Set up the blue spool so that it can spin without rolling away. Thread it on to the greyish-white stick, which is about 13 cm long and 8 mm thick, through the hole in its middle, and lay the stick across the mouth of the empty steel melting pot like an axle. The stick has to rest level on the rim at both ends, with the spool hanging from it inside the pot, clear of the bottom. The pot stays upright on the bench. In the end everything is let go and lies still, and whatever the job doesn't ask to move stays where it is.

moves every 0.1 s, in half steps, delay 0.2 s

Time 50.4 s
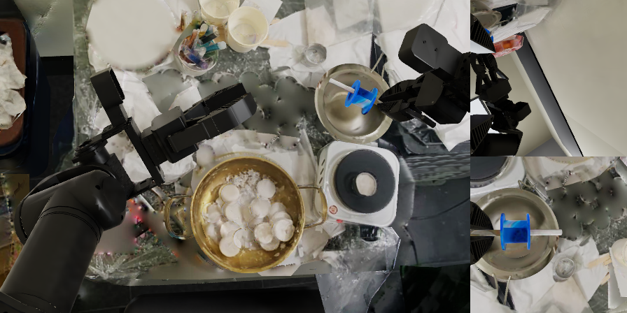C575 R594699317473596512539500592007e649609244 L536675313586475545499412452072e473626230

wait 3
R502508500
R502518502
R500526502
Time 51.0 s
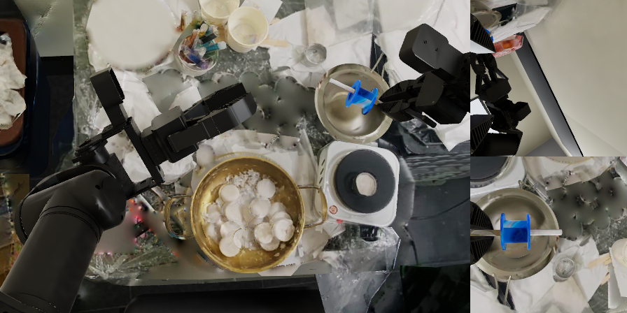C575 R595699317473596512539499592007e648609244 L536675313586474545499413452072e473626230

R498528500
R500524500
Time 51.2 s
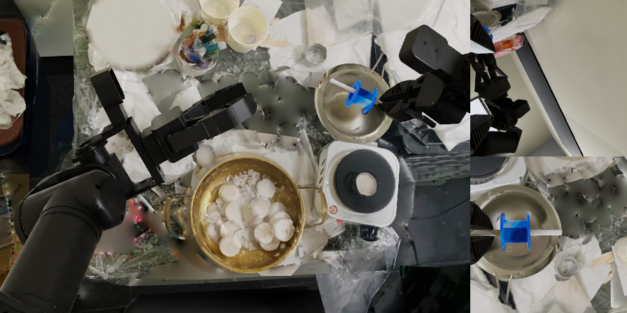C575 R595702317473596512539500592007e648609244 L536675313586474545499413452072e473626230

R498520500
R496516500
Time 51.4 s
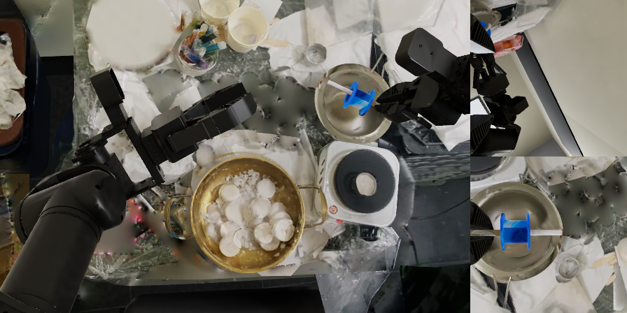C575 R595704317473596512539500592007e647610244 L536675313586474545499413452072e473626230

R496516500
R498514500
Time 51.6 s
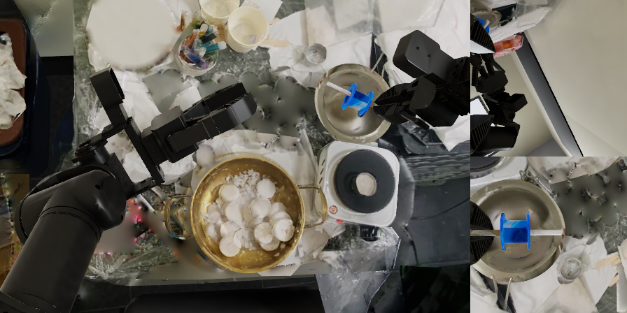C575 R595706317473596512539500592007e646610244 L536675313586474545499413452072e473626230

R496512498
R496512500
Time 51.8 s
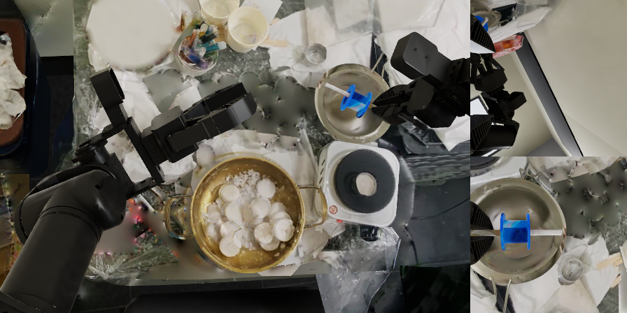C575 R595707317473596512539500592007e646611244 L536675313586474545499413452072e473626230

R496508498
R498504498
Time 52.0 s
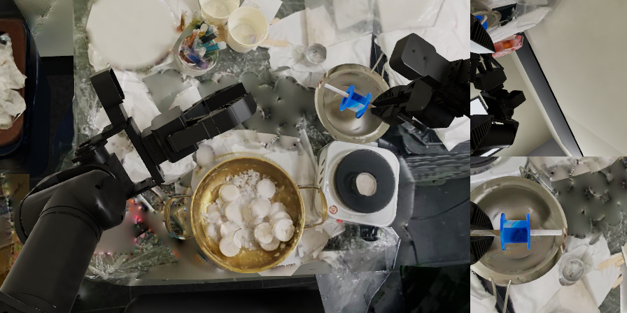C575 R595708317473596512539500592007e645611244 L536675313586474545499413452072e473626230

hold
hold
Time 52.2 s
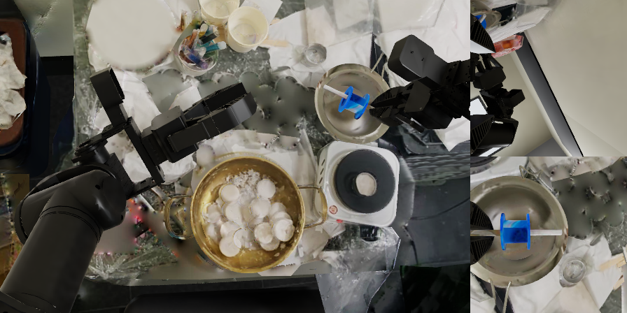C575 R595709317473596512539500592007e645611244 L536675313586474545499413452072e473626230

R496500500
R496502502
R496502502500500500514
R498500502500500500513
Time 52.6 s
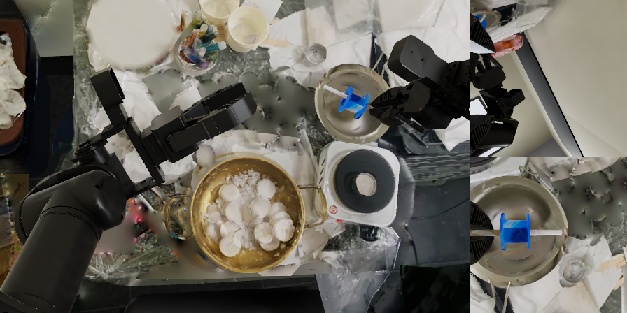C575 R595709317473596511539500592007e645611244 L536675313586474545499413452072e473626230

R498500500500500500511
hold
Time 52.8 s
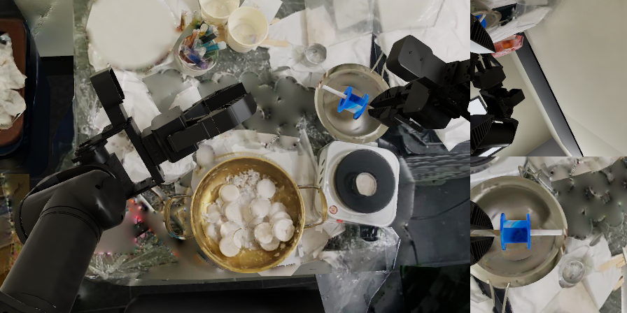C575 R595709317473596511539500592015e644611244 L536675313586474545499413452072e473626230

hold
hold
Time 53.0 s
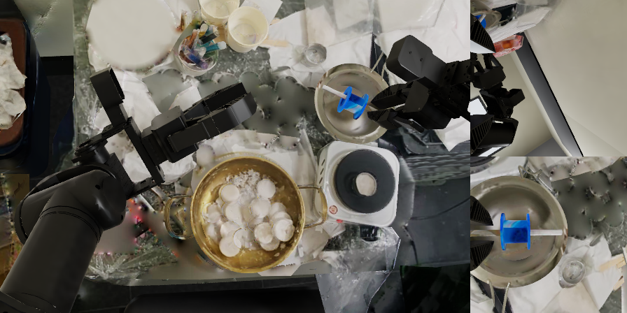C575 R595709317473596512539500592019e644611244 L536675313586474545499413452072e473626230

hold
hold
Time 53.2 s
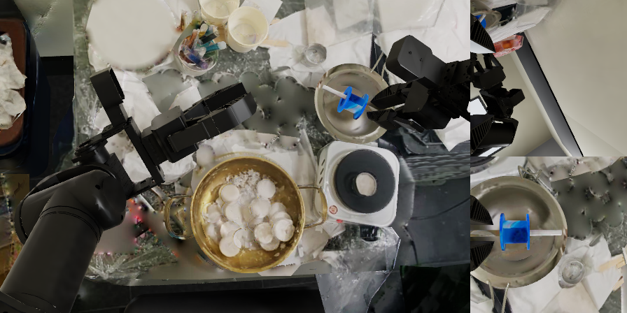C575 R595709317473596511539500592019e644611244 L536675313586474545499413451072e473626230

R500492500
R502484500
R506466498
R510452499
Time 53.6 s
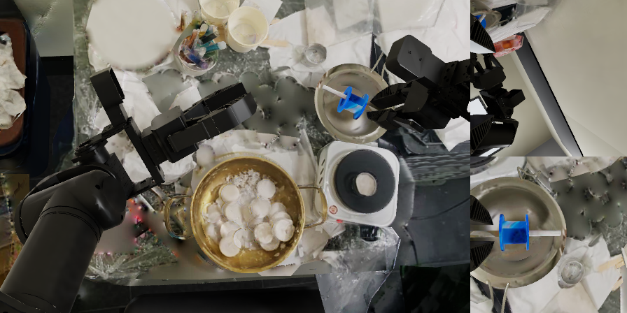C575 R594708317473596511539500592019e645611244 L536675313586474545499413451072e473626230

R510432497
R512418495
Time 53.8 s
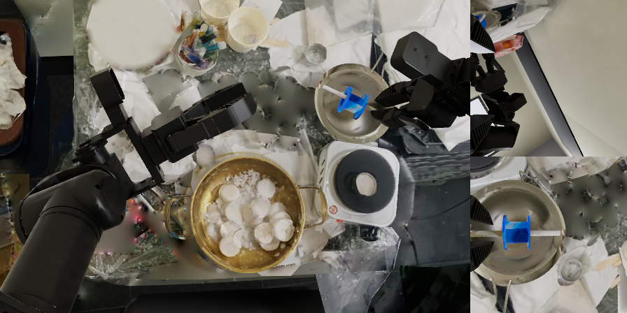C575 R596703317473596512539500592019e648609244 L536675313586474545499413452072e473626230

R514410497
R514408497
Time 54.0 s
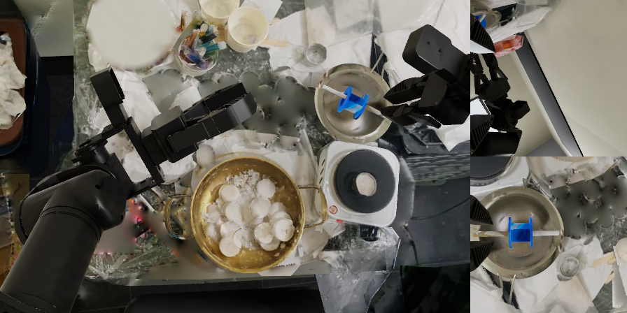C575 R597695316474596511539500592019e651607243 L536675313586474545499413452072e473626230

R510430501
R506454500
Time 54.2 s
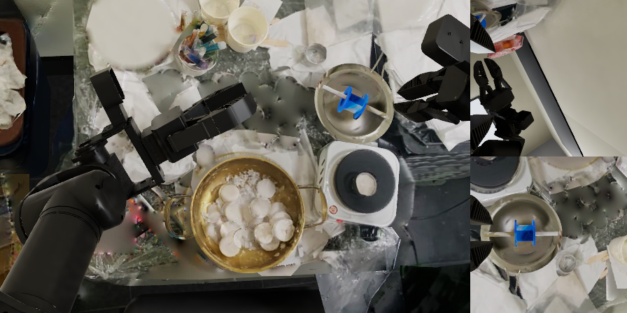C575 R599686315473596511539500592019e655604243 L536675313586474545499413452072e473626230

R502480498
R502492500
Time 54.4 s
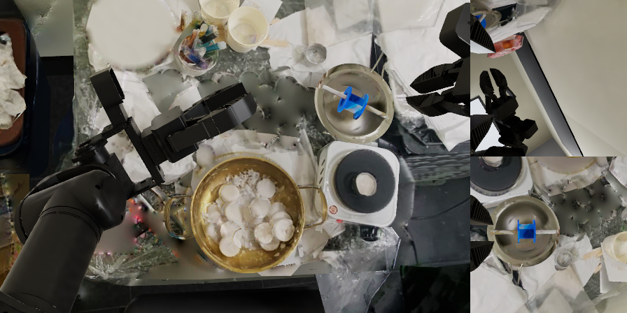C575 R599681315473596511539500592019e657602243 L536675313586474545499413451072e473626230

hold
hold
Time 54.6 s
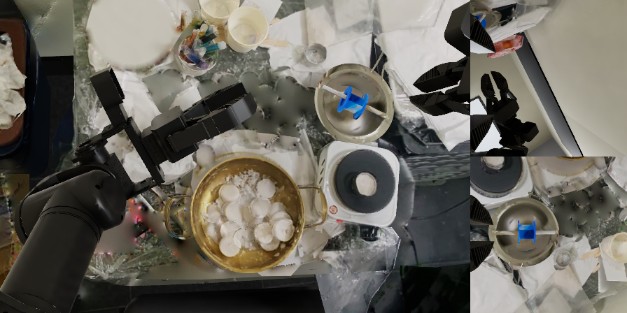C575 R599680316473596512539500592019e657601243 L536675313586474545499413451072e473626230

hold
hold
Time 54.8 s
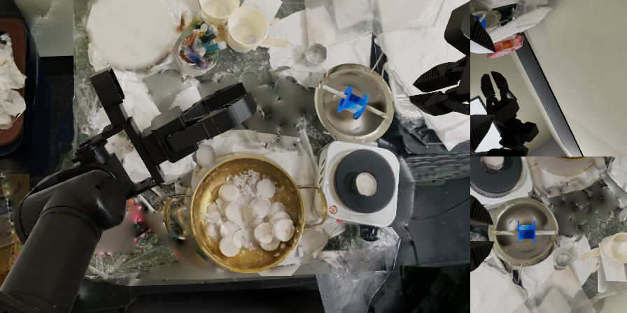C575 R599680316473596512539500592019e657601243 L536675313586474545499413451072e473626230

hold
hold
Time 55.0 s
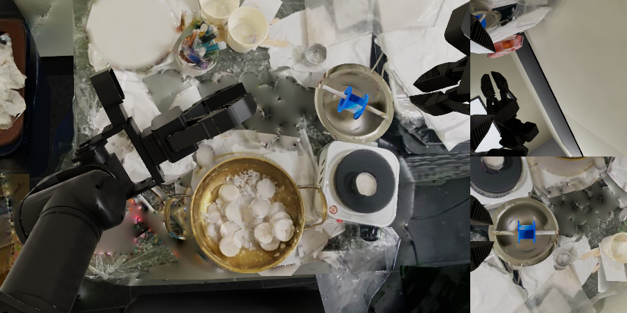C575 R599680316473596512539500592019e657601243 L536675313586474545499413451072e473626230

hold
hold
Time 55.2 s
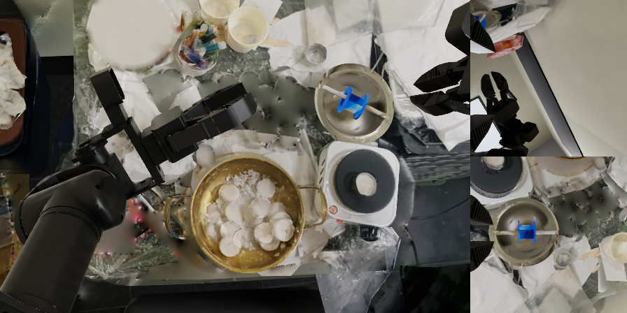C575 R599680316473596512539500592019e657601243 L536675313586474545499413451072e473626230

hold
hold
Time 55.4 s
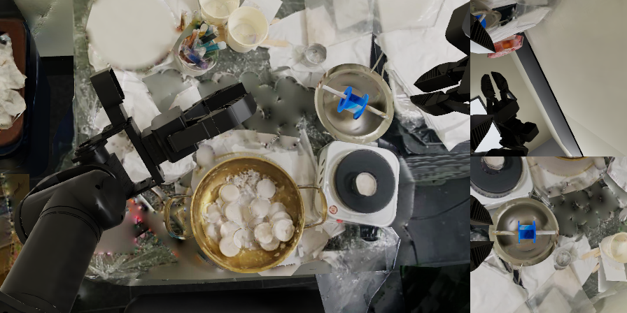C575 R599680316473596512539500592019e657601243 L536675313586474545499413451072e473626230

hold
hold
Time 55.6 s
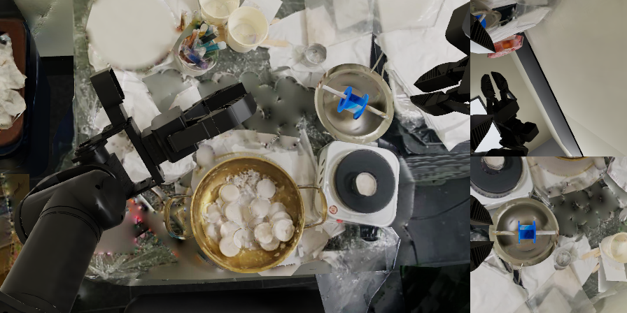C575 R599680315473596512539500592019e657601243 L536675313586474545499413451072e473626230

hold
hold
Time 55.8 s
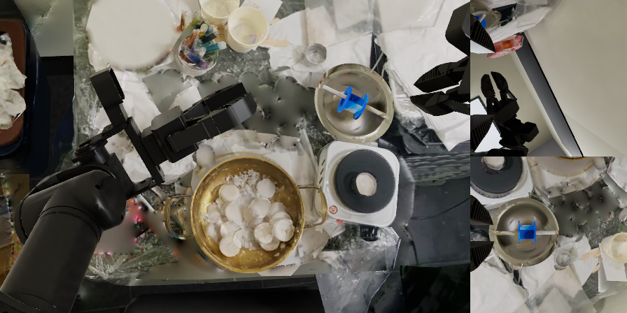C575 R599680315473596512539500592019e657601243 L536675313586474545499413451072e473626230

done
